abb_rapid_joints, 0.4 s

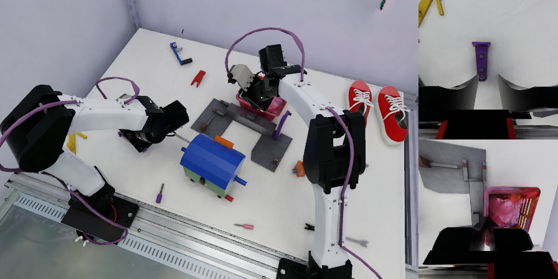R joints 31 128 109 -40 -15 -47, 450 -14 73, 28 47 -84, 96 -19 22, 4. L joints -30 82 42 -53 -47 -100, 228 288 48, 34 64 -69, 92 -39 8, 47. Camera -153 -67 800, 50 17 -85, 33 -94 1
T_ROB_R: MoveAbsJ [30.5,128.1,108.8,-40.5,-14.9,-47.4], vmax, fine, tool0;
T_ROB_R: g_MoveTo 3.6;
T_ROB_L: MoveAbsJ [-29.8,82.2,42.2,-52.9,-46.5,-100.1], vmax, fine, tool0;
T_ROB_L: g_MoveTo 46.9;

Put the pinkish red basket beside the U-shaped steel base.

T_ROB_R: MoveAbsJ [30.5,128.1,108.9,-39.6,-14.6,-47.2], vmax, fine, tool0;
T_ROB_R: g_MoveTo 0.0;
T_ROB_L: MoveAbsJ [-30.1,83.6,40.8,-54.0,-48.4,-100.6], vmax, fine, tool0;
